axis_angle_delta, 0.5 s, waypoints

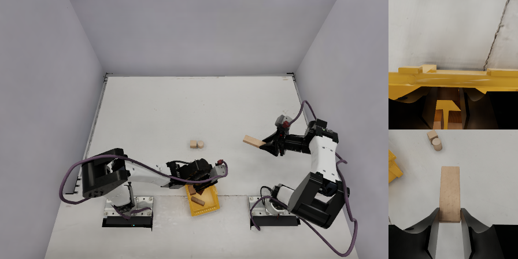R 214 -259 168, 42 81 -41, 87 -49 -8, 30. L 97 -24 34, 19 -64 -75, -96 -29 0, 30. Camera -169 29 963, 50 0 -87, 0 -100 0

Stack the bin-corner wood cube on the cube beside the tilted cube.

right position: 0.0 0.0 0.0; gripper: 0.0
left position: 0.0 0.1 0.9; rotation: -0.95 -0.31 -0.05 0.9; gripper: 0.0
